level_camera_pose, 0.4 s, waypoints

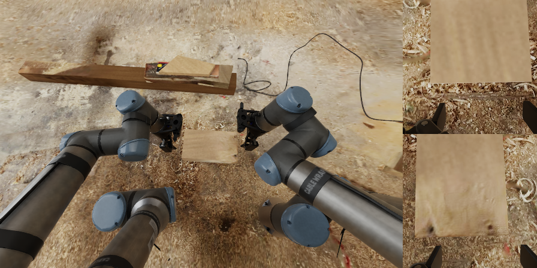R 166 645 237, -24 97 2, 9 0 100, 88. L -132 662 234, 26 97 -3, -8 -1 -100, 87. Camera 769, -2 93 37, 100 2 0
R541661309476597502509500600088 L467666309526597497492499400087

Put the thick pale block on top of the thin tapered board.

R545666303474597501508501600088 L467666309526597497492499400088
